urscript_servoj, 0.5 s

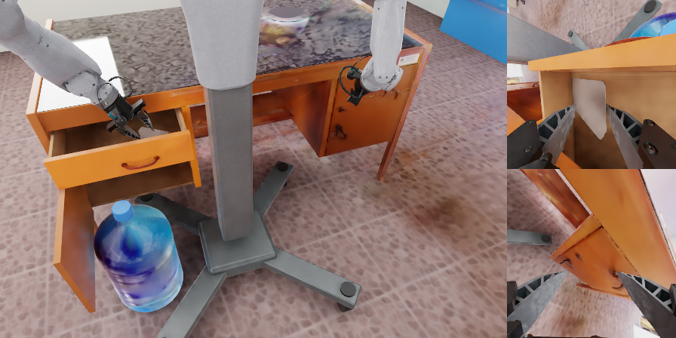R joints -60 -19 -49 -80 45 -30 -61, 125 -512 -81, 71 -22 -67, 40 -66 64, 82. L joints 112 -21 -51 -96 94 -33 9, 117 247 -98, -4 -52 -86, -4 86 -52, 47. Camera -839 177 596, 69 -21 -69, -29 -96 0
servoj([-1.0477, -0.3378, -0.8526, -1.3913, 0.7909, -0.5299, -1.0721]) # right
rq_move(3) # right
servoj([1.9631, -0.3643, -0.8890, -1.6733, 1.6380, -0.5717, 0.1508]) # left
rq_move(111) # left

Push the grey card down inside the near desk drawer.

rq_move(0) # right
servoj([1.9214, -0.3875, -0.8638, -1.5327, 1.7122, -0.5700, 0.2835]) # left
rq_move(108) # left
